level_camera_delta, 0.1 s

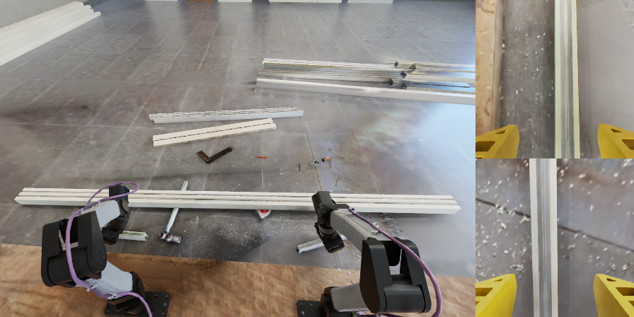R 347 808 340, 35 93 7, 26 -2 -97, 52. L -497 809 370, -55 84 1, 8 4 100, 51. Camera 845, 0 73 69, 100 0 0

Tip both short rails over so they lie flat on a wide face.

R503519518503498499499 L498521517504502500499
